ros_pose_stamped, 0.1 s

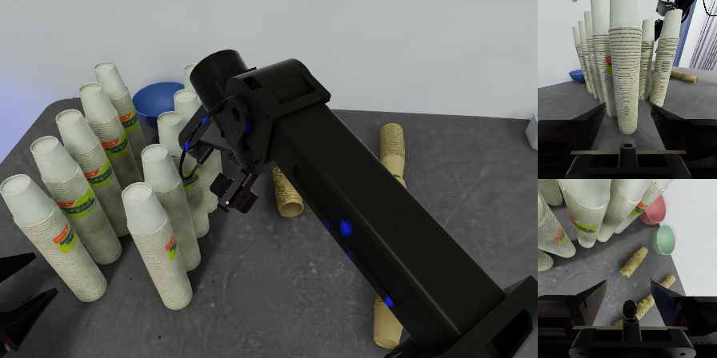R 470 1 208, 56 2 -83, 72 -50 48, 76. L 312 319 102, 75 -65 -11, -65 -76 -1, 76. Camera 72 -47 607, 68 7 -73, 10 -100 0
right_pose: {position: {x: 0.4703, y: 0.0010, z: 0.2076}, orientation: {x: 0.825, y: 0.482, z: 0.259, w: 0.138}}
right_gripper: {position: 0.0759}
left_pose: {position: {x: 0.3117, y: 0.3192, z: 0.1025}, orientation: {x: 0.696, y: -0.263, z: 0.627, w: 0.229}}
left_gripper: {position: 0.0758}

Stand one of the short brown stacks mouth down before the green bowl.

right_pose: {position: {x: 0.4957, y: -0.0076, z: 0.1848}, orientation: {x: 0.868, y: 0.407, z: 0.268, w: 0.093}}
right_gripper: {position: 0.0765}
left_pose: {position: {x: 0.3086, y: 0.3202, z: 0.1014}, orientation: {x: 0.698, y: -0.261, z: 0.625, w: 0.234}}
left_gripper: {position: 0.0760}
